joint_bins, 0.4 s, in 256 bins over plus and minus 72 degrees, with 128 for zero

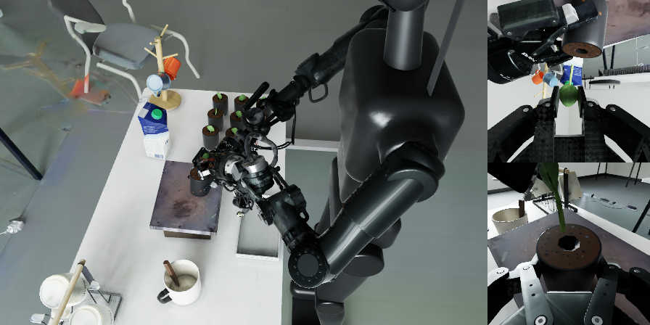R joints 35 -6 31 52 39 9 -13, 461 1 128, 57 76 -31, 80 -59 1, 63. L joints -36 11 -43 -96 -55 38 -16, 429 -6 231, 57 -62 -53, 72 69 -3, 27. Camera 240 753 1057, 8 -67 -73, -99 -12 0

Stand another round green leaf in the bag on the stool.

128 128 128 128 128 128 128 151 125 130 134 132 124 122 127 73
